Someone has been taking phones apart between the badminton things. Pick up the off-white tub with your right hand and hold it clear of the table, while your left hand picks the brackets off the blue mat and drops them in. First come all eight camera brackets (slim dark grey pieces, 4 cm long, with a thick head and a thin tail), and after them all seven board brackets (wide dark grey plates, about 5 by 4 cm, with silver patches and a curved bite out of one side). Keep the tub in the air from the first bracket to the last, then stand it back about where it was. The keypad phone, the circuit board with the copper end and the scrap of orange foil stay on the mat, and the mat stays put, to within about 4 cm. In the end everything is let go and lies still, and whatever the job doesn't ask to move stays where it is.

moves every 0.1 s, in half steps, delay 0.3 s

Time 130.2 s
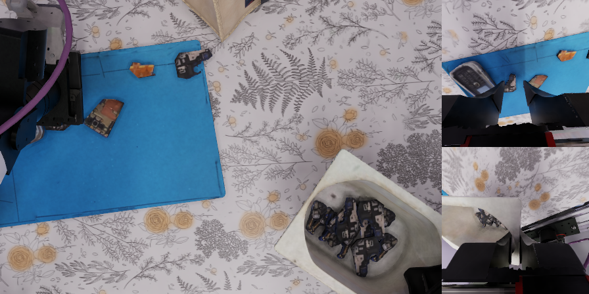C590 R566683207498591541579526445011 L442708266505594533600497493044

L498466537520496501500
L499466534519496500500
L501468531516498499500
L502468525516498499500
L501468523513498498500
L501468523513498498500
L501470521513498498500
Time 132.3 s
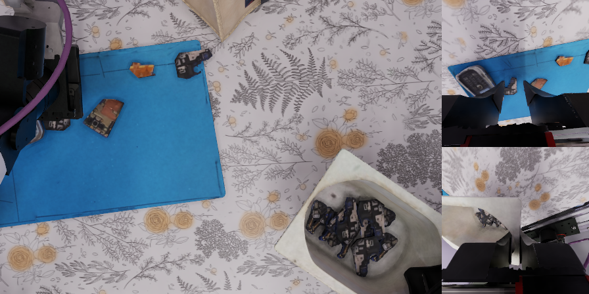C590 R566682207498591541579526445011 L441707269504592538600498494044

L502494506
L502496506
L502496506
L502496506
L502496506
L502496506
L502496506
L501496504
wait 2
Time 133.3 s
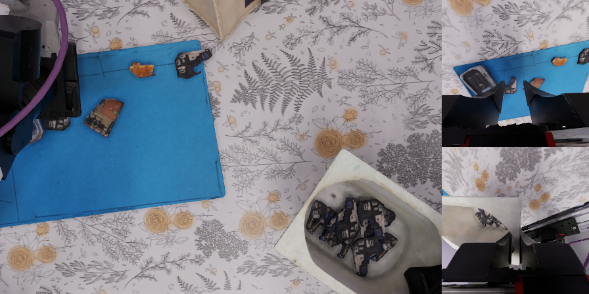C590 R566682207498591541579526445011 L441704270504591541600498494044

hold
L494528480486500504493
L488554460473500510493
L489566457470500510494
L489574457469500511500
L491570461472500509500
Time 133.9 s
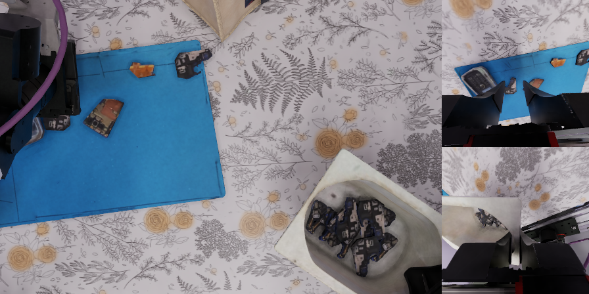C590 R566682207498591541579526445011 L441704270504591541600498494040

L493562467477500508500
L495540477484500505463
L497528485489500502463
L493528486489500505476
L489530483489498505485
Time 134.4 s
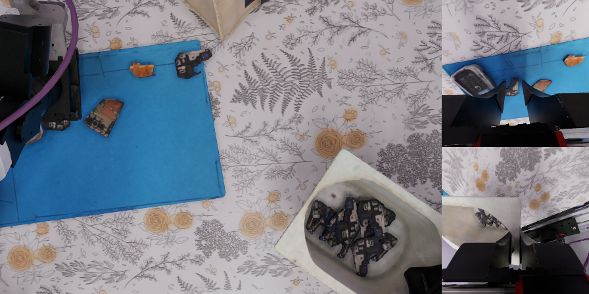C590 R566682207498591541579526445011 L441711267502595533600500494030

L490530485489498505485
L487530484489498505485
L487530484489498505490
L487530484489498505490
L490530485489500505490
L490530485489500505490
L490528485489500505490
L490528485491500504490
L490528485491500504490
L492528484491500504490
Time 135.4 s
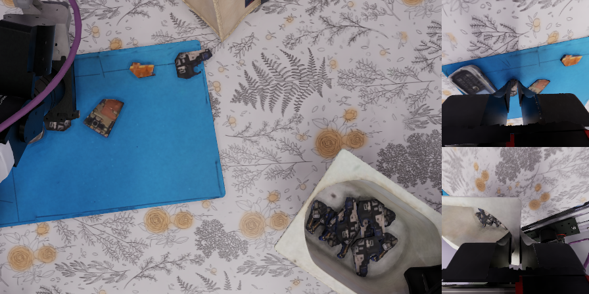C590 R566682207498591541579526445011 L441711267502595532600500494015

L492528484491500504490
L492494484492500503490
L492458484495500503490
L492402484497500502490
L492348488503502501490
L493308490508502497490
L492296484508502497490
L490310470502502499490
L488328460494502499490
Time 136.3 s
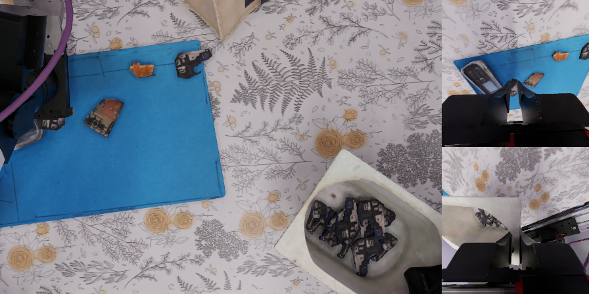C590 R566682207498591541579526445011 L442694269503594535600499494015

L510346446498508497490
L532356436503512491490
L585412418496522486490
L630450403488530482490
L666482399489534476490
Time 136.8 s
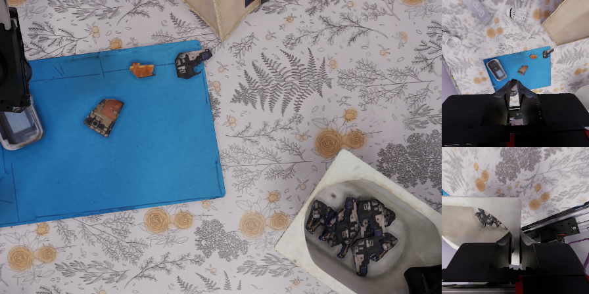C590 R566682207498591541579526445011 L442655270506587548600497493015

L674498404493534474490
L669502411499530469490
L667502420504526466490
L671500429508526464490
L678498436509526463490
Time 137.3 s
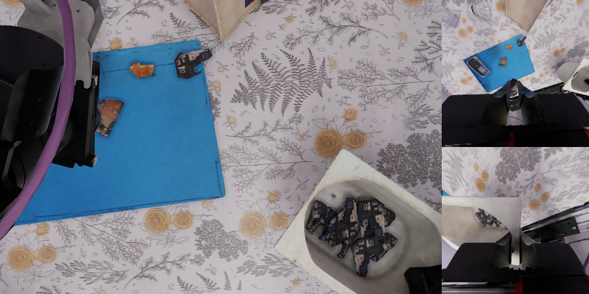C590 R566682207498591541579526445011 L471649254525587542594488469015

L680498440509526463490
L682498439509526463490
L683502440509526463490
L684512442508528464490
L688526444505528468490
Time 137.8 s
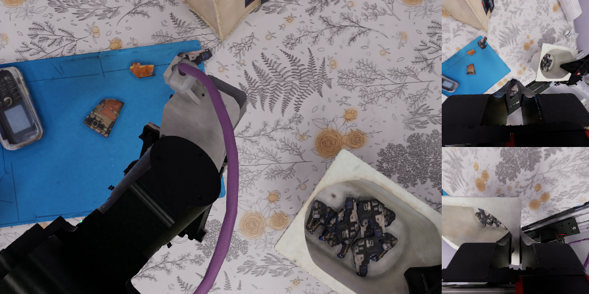C590 R566682207498591541579526445011 L503648239549578540582475449015

L688530444504528469490
L654570454498522482490
L620602467495516492490
L575604487493506500490
L544606495492502505490
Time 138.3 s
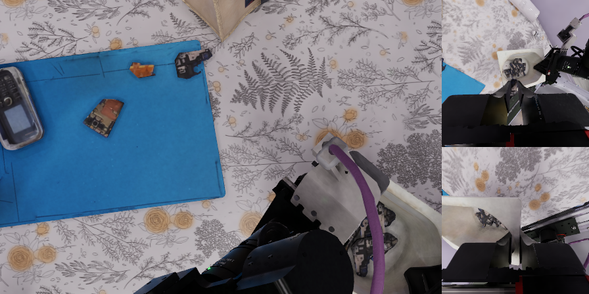C590 R566682207498591541579526445011 L532652227565568533568467434015

L523572499493500504519
L514538500496500501519
L501484509503504491518
L489448519512508482500
L452434558522518479505
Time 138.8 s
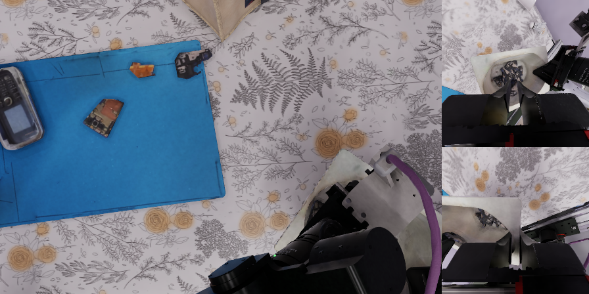C590 R566682207498591541579526445011 L543668224565571527565467432031

L416424591532524476500
L386438622537528480508
L380460631540532484505
L387488619538540489508
L395508609537544495505
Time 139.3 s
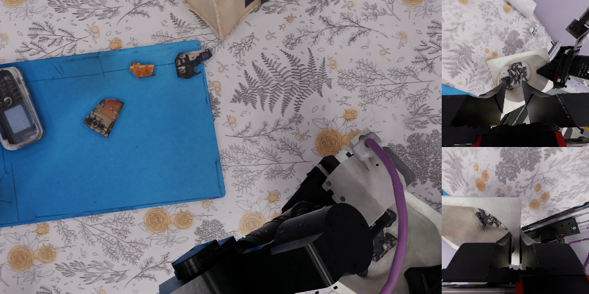C590 R566682207498591541579526445011 L535662233570565530560468427038

L394516605536548496508
L396516604537548495505
L401544600537550495507
L410578597534550497505
L432624575531550499505
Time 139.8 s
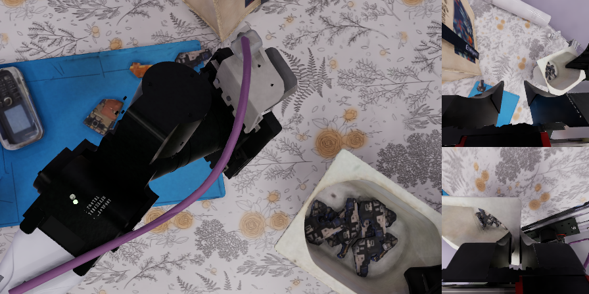C590 R566682207498591541579526445011 L507659263577555533549484414050

L448654555526550500500
L475676524521546499500
L494680509518542495500
L507654496516536495500
L510620493514530493500
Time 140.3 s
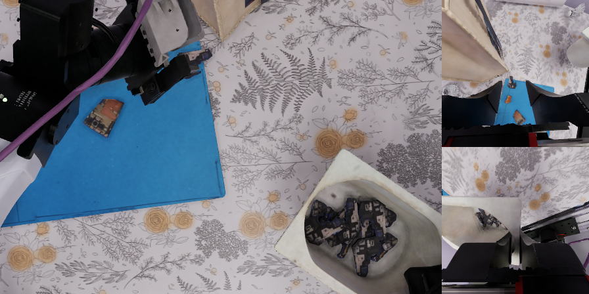C590 R566682207498591541579526445011 L489679281581553526532498405056

L513564494513522491500
L510526493511516491500
L508510490506512491500
L505510485502510492500
L504514483497510492500
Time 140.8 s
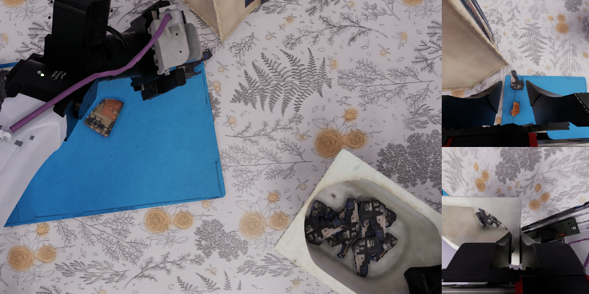C590 R566682207498591541579526445011 L489701282583553519520503402056

L503516479496508493500
L503516479494508494500
L501518480494508494500
L500518478494508494500
L500518478494508494500
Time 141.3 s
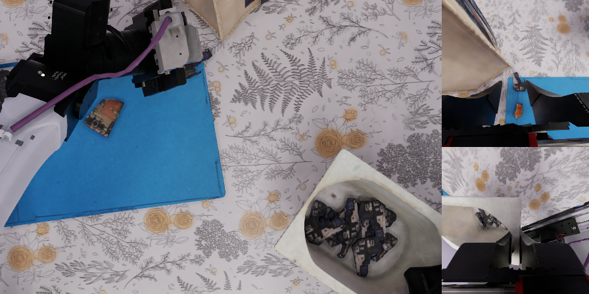C590 R566682207498591541579526445011 L490700283584551519518508402056

L502518477494508494500
L500518478494508494500
L502518477494508494500
L495540463484510498500
L488564448476512504500
L488576446472512504500
L488586446470510505500
L491578453472508501500
L493566459477506501500
L494558461480506499500
L494556461480506499500
L499542472484504498460
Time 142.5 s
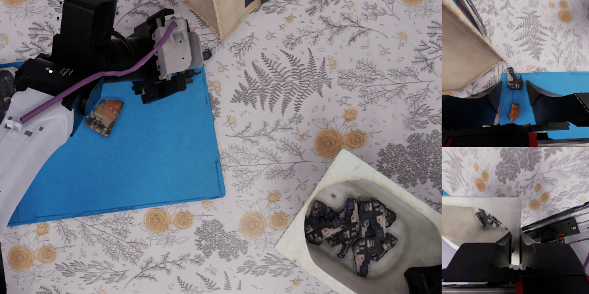C590 R566682207498591541579526445011 L489709279582556513516500401056

L502530482489504498460
L501530480489504498460
L499530479487502499464
L499530479487502499464
L499530479487502499464
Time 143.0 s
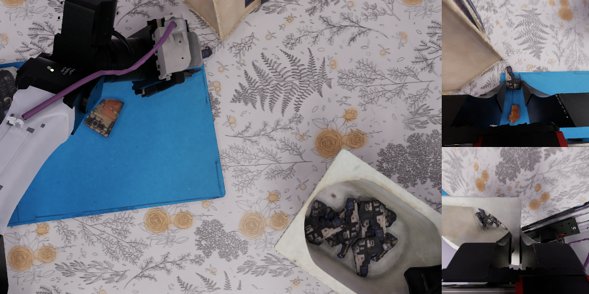C590 R566682207498591541579526445011 L489709280582556513515500401036

L499530479487502499490
L497530481487502499490
L499530479487502499490
L500530481488502500490
L498530482488502500490
L498530482488502500490
L498530482489502502490
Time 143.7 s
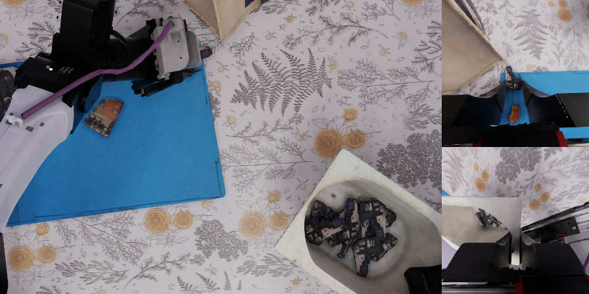C590 R566682207498591541579526445011 L489709280583555512515500401036

L498530482489502502490
L498530482488500503490
L498530482488500503490
L498494482491500504490
L498458482492498503490
L498402482495496503490
L498346482498496504490
L508292483507494503490
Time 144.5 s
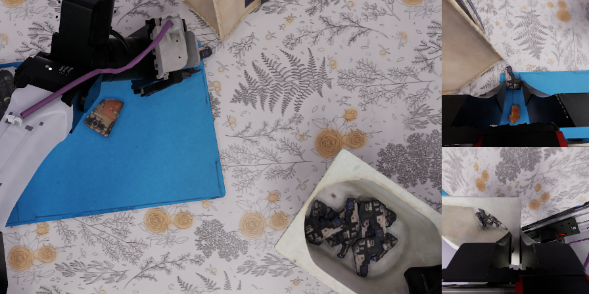C590 R566682207498591541579526445011 L489709280583554512515499401036

L518260484513494501490
L540276452511492502490
L554310422502490506490
L576364386492486510490
L591396372489482512490
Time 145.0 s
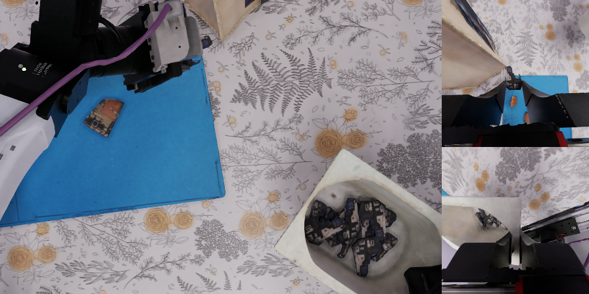C590 R566682207498591541579526445011 L490683280582555516518502402036

L600428363489478512490
L602442367490476511490
L601452372495472510490
L599458378495470510490
L600456382498468508490
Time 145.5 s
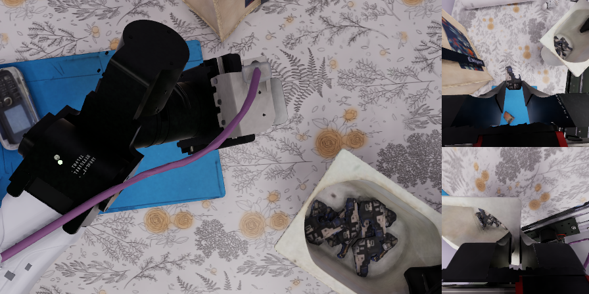C590 R566682207498591541579526445011 L512662255577562516519501402036

L603448387499468506490
L595492404496468512490
L582544418491470523490
L543586453488474529490
L512598482489478531490
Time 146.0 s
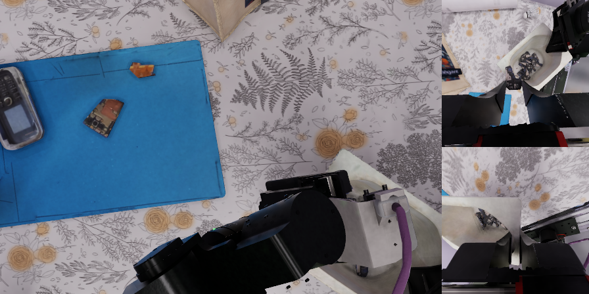C590 R566682207498591541579526445011 L533657229572566519525501403036

L492552505494482520514
L489500517500486507513
L491440515503488498512
L491402515505490492500
L448392522501482497500
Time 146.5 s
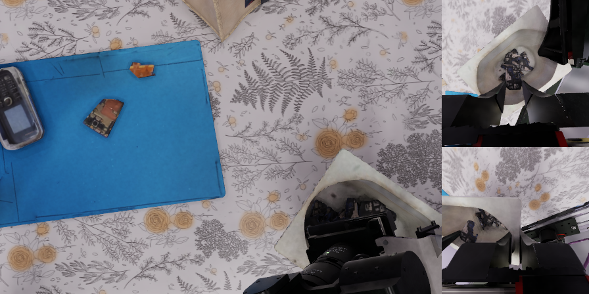C590 R566682207498591541579526445011 L542673218557580518532499405042

L402406528498472504500
R491502530499506498490 L348442534492462513500
R482502557498510497490 L316446536492456513500
R469500599499518498490 L308448532492454510500
R460500629502524499490 L315454527494454509500
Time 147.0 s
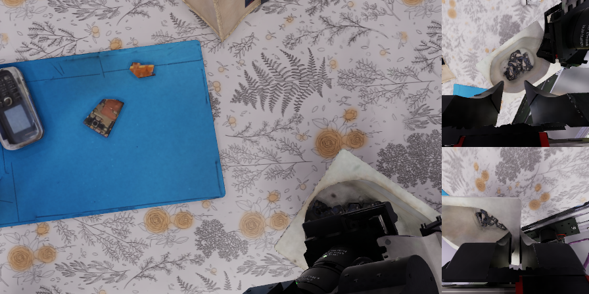C590 R566682207498591541579526445011 L537661221556580522539498408048

R465500626510526501490 L354470521494462509500
R471500610516524502490 L384488513495470510500
R484494568517518501490 L428498504497482509500
R494490542514512500490 L456502498497488507500
R496490524509508499490 L472496494499494503500
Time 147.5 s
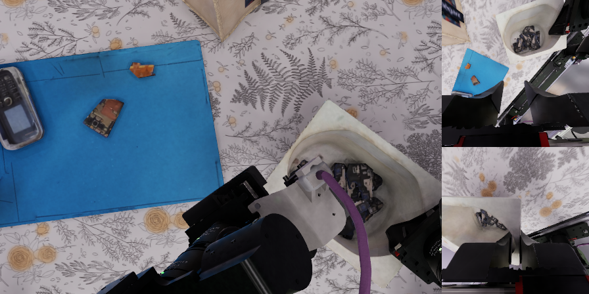C590 R561686222503594533576520438011 L507653229545584531561497421048

R500492514506504498490 L479490497503494501500
R499494510506504498490 L479490497503494501500
R499494510504504499490 L480490499503494501500
R499494510 L480490499503494501500
R500494507 L480490499502494499500
